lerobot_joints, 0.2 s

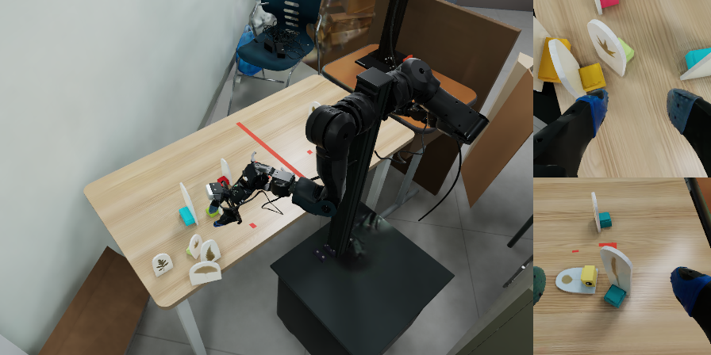R joints -58 24 36 109 38 21 -1, 191 -327 197, 91 -2 -42, -3 -100 -1, 95. L joints 11 -3 -29 101 -6 44 47, 195 397 117, 23 68 -70, 95 -32 0, 47. Camera -435 716 1048, 52 -43 -74, -64 -77 0
{"right_j1.pos": -57.9, "right_j2.pos": 24.3, "right_j3.pos": 35.6, "right_j4.pos": 109.5, "right_j5.pos": 38.0, "right_j6.pos": 20.9, "right_j7.pos": -0.8, "right_grip.pos": 100, "left_j1.pos": 11.0, "left_j2.pos": -3.0, "left_j3.pos": -29.1, "left_j4.pos": 101.3, "left_j5.pos": -6.3, "left_j6.pos": 43.5, "left_j7.pos": 47.2, "left_grip.pos": 50}

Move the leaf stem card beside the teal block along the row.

{"right_j1.pos": -57.6, "right_j2.pos": 23.8, "right_j3.pos": 35.8, "right_j4.pos": 109.5, "right_j5.pos": 37.9, "right_j6.pos": 21.1, "right_j7.pos": -1.0, "right_grip.pos": 100, "left_j1.pos": -4.7, "left_j2.pos": -1.4, "left_j3.pos": -38.7, "left_j4.pos": 87.6, "left_j5.pos": 6.1, "left_j6.pos": 44.3, "left_j7.pos": 51.1, "left_grip.pos": 43}
